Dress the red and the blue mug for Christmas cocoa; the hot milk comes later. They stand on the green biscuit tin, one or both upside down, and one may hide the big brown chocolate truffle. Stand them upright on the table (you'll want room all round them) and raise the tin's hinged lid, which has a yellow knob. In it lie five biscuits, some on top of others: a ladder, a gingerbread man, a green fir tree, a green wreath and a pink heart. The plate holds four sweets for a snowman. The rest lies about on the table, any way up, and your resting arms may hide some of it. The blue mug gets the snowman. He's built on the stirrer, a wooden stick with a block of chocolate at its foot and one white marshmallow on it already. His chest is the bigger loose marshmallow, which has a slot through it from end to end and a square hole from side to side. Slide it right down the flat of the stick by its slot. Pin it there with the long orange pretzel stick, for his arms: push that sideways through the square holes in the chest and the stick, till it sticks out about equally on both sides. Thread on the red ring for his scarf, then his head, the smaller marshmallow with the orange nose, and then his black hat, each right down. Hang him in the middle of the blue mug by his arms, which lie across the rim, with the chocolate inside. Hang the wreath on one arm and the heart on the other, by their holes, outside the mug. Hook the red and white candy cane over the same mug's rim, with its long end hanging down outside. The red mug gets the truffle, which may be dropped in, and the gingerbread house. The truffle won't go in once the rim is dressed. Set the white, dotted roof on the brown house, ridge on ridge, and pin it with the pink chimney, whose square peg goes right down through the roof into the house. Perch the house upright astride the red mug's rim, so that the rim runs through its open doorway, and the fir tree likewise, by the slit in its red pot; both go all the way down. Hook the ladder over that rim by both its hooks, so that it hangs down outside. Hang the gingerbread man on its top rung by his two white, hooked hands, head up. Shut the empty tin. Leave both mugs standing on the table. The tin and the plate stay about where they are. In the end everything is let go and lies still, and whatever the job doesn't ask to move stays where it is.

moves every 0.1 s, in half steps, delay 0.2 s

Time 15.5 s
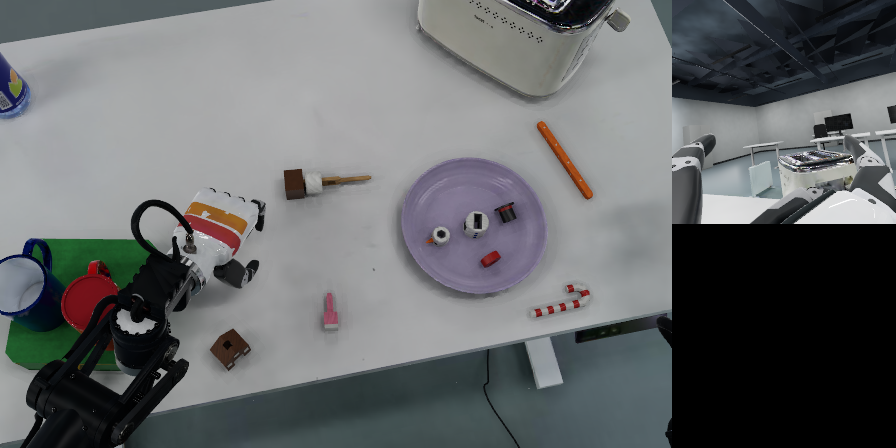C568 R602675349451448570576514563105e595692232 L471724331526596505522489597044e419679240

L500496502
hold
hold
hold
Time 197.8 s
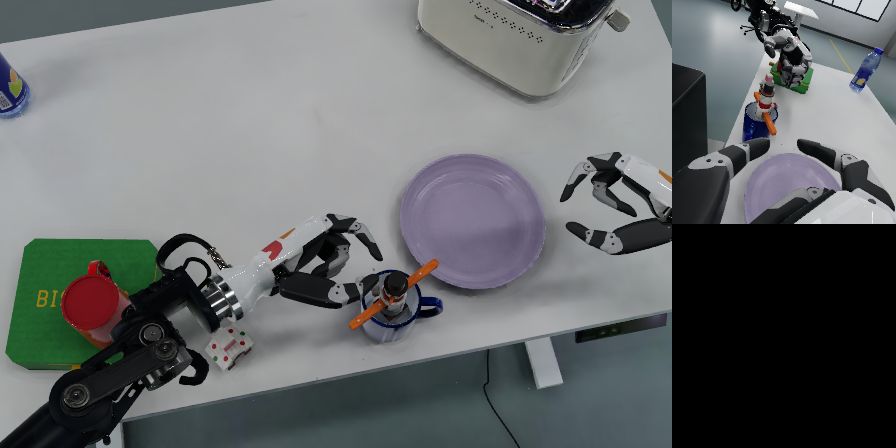C568 R560681326405525482476473593023e616668243 L508686310595493470531525592030e413669244

L502474490478498477514
L502478492485498481514
L499476494480498478509
L500470490475498473500
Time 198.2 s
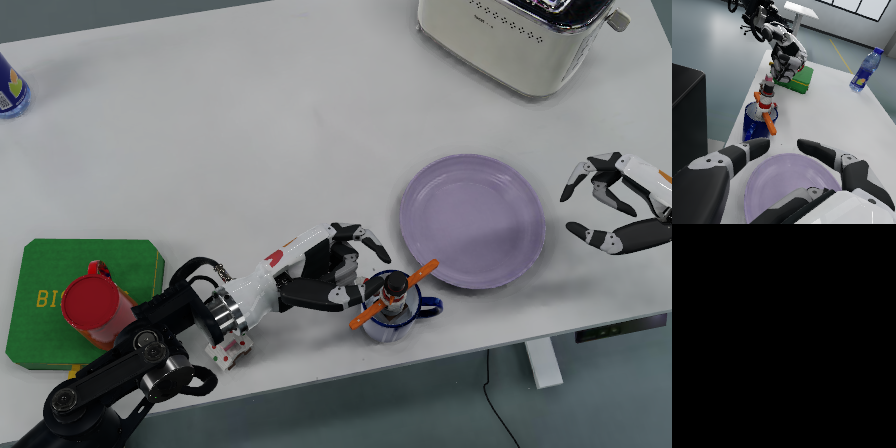C568 R560681326405525482476473593023e616668243 L508680308592471474535536587037e413672242

L498468489475498471500
L497470493474498468500
L493470495474498468500e509530475
L493470495476498469500e509530473
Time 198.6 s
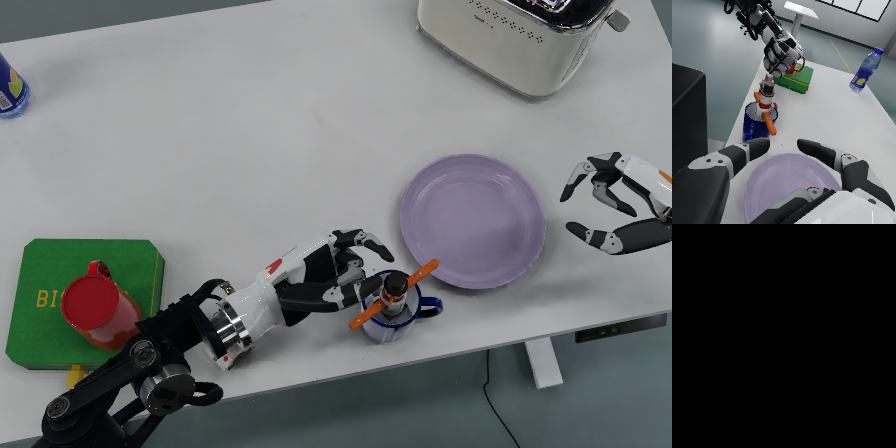C568 R560681326405525482476473593023e616668243 L508675306585450483542543580040e413675239

L491474494476498467505
L489474496478498467505
L488478498483498474514
L488482500486498479513
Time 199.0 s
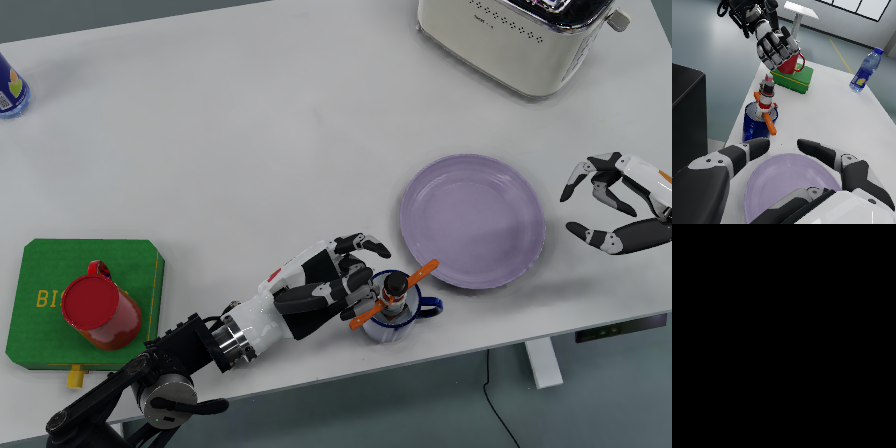C568 R560681326405525482476473593023e616668243 L506669305572430494551546573041e415680234

L481480502483496472508
L477478504480496468500
L473480503480494466500
L471480504481494464500
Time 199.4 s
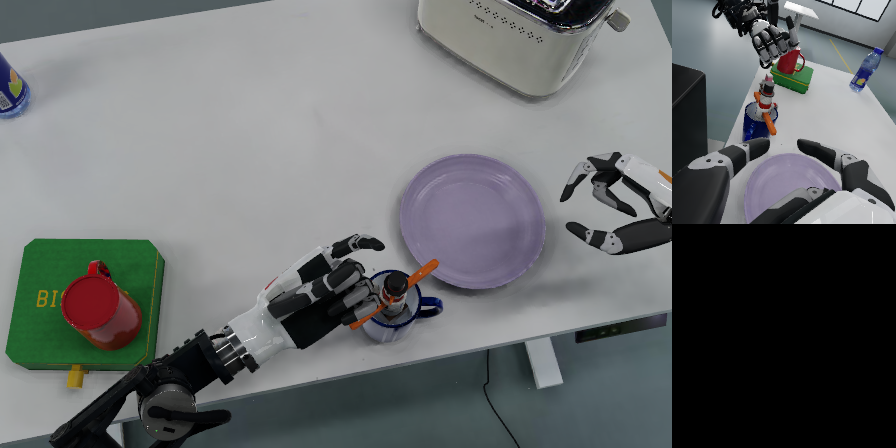C568 R560681326405525482476473593023e616668243 L503665306557418505558545568050e416684231

L466484506481494464500
L462486507483492464500
L466490506485492471514
L475494503488494477514
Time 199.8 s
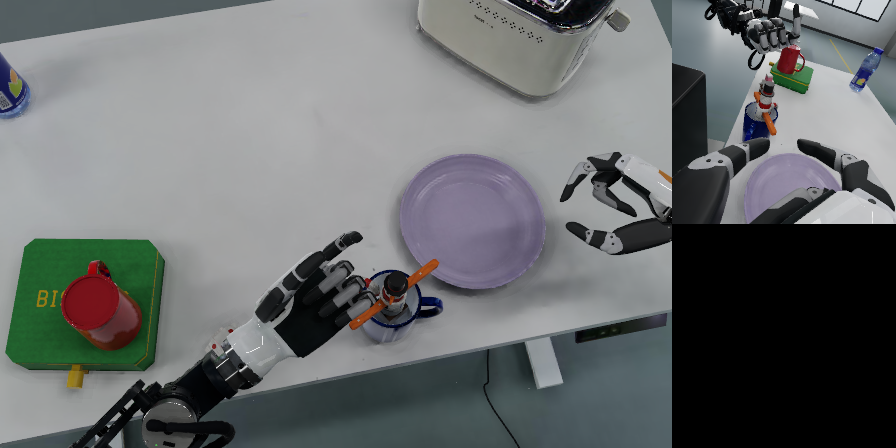C568 R560681326405525482476473593023e616668243 L497662306535408519566538564050e418687226

L466496506489494473509
L454498507487492465505
L447504508485488462500
L447508508485488464500
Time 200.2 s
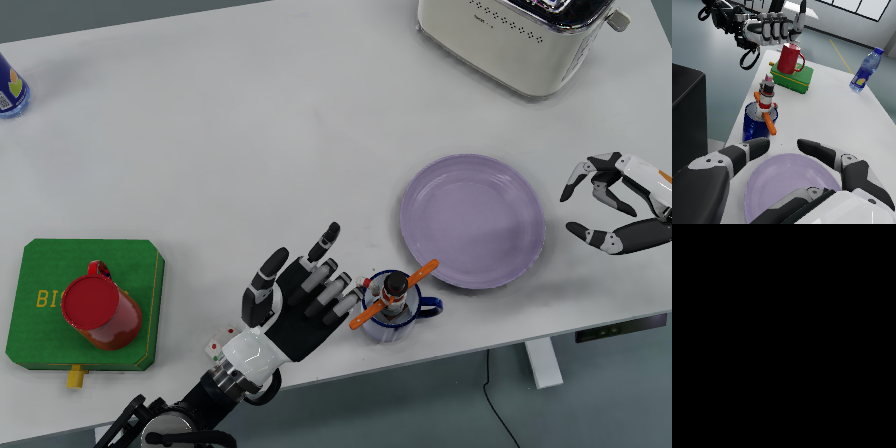C568 R560681326405525482476473593023e616668243 L490660307515405528571530564061e420690221

L444514507485488464500
L440518505485486464500
L450518505487488471514
L463514503492490478514
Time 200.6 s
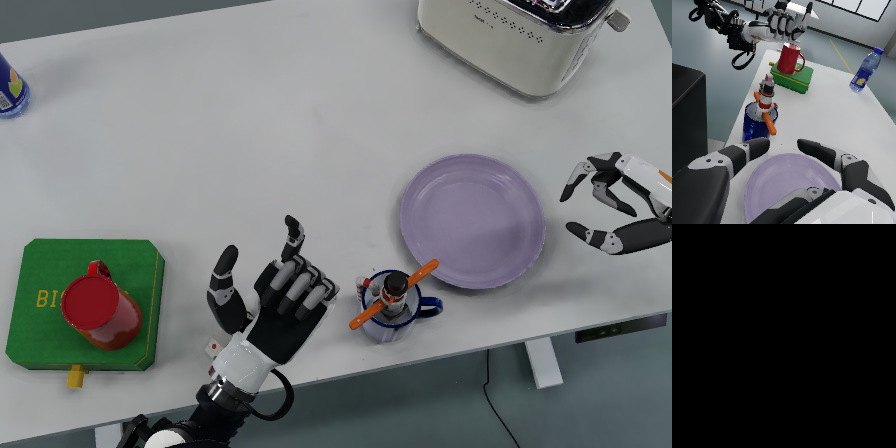C568 R560681326405525482476473593023e616668243 L479662309488408538572519567061e424694216

L453522501491486474509
L438532502488484467500
L459524502490490478500e497500493
L464526499492490480500e495498495
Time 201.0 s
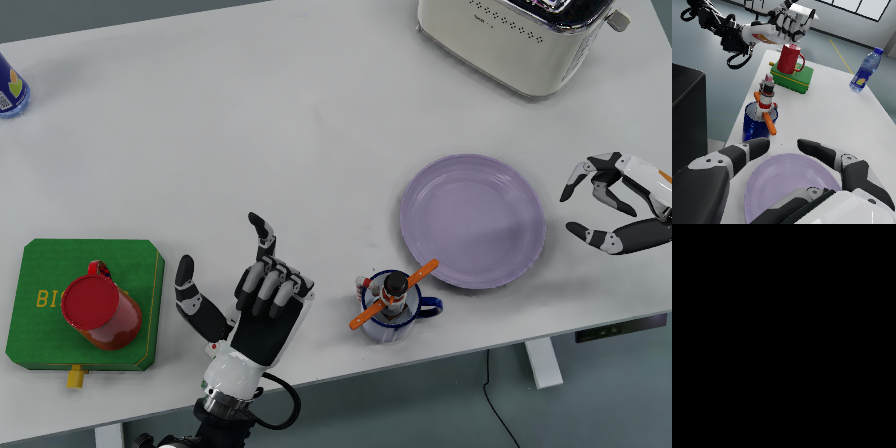C568 R560681326405525482476473593023e616668243 L470666309468415542569509572072e427696211

L447532498492486476500
L456530497492488480500
L460534494491488482500
L453542493492484478500
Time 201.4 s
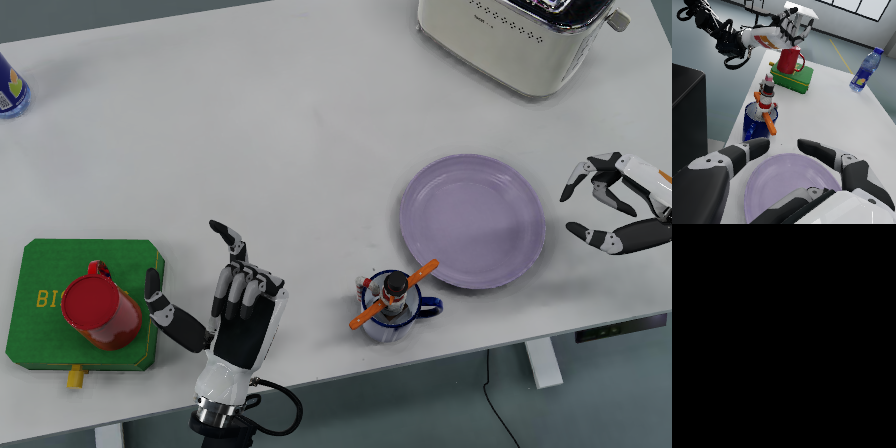C568 R560681326405525482476473593023e616668243 L461672308451425544564503577072e427696209

L454546493492486478500e506502491
L457548492492486480509e505502493
L453550489494484480509
L451554488492484480507
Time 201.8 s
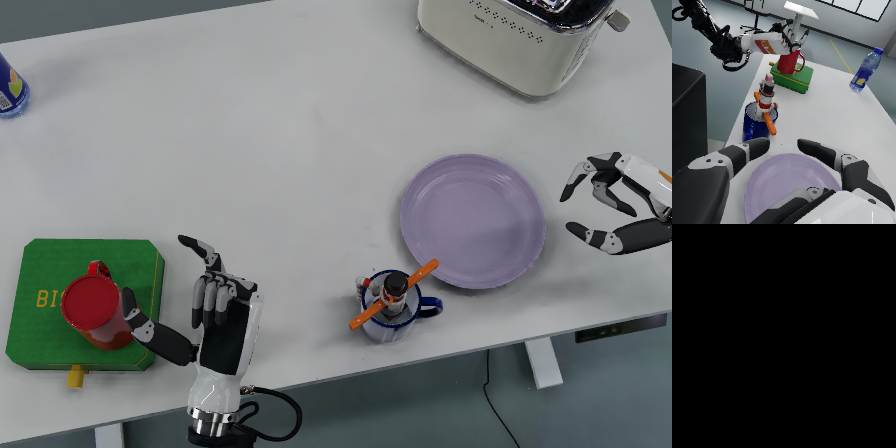C568 R560681326405525482476473593023e616668243 L452680307436435542556498583073e430698205

L455554489492484480509
L455550489492486480508
L463546491493488482506
L471534492494490487500
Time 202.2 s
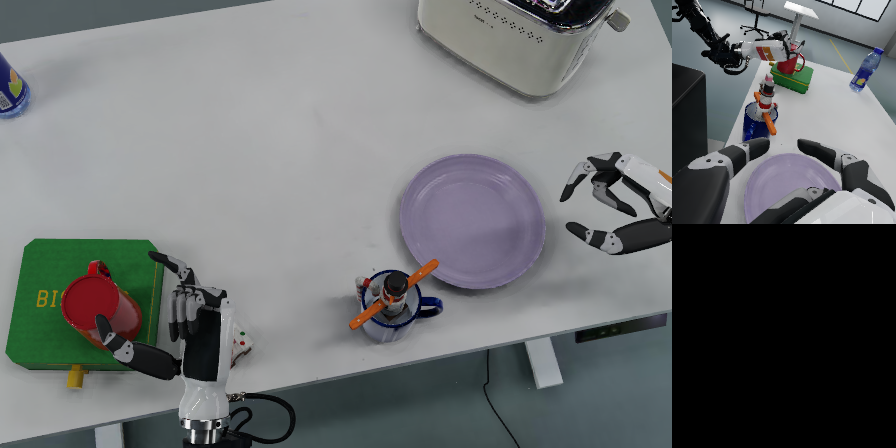C568 R560681326405525482476473593023e616668243 L443691304424447537547495588081e432698203

L478528498496494491500
L482526500499496496500
L484524501498496498500e515504499
L487518502
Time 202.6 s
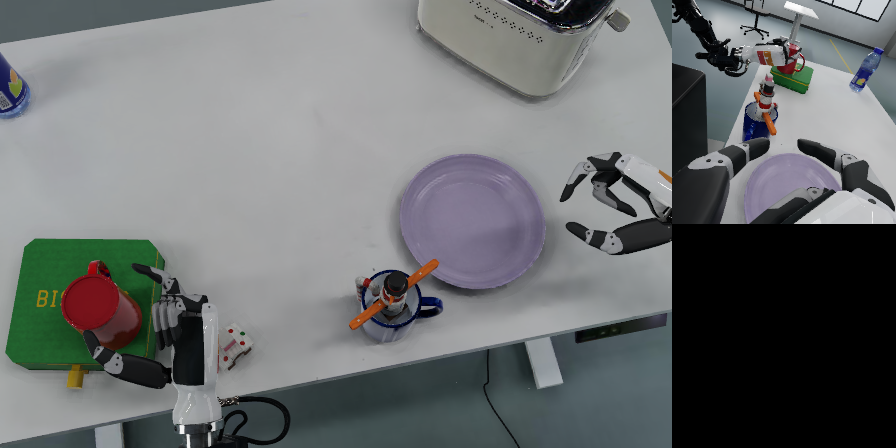C568 R560681326405525482476473593023e616668243 L438698303418455535541494591082e434699202

L492516500499498496500
L489514502
L491510502
L491510502498498498500
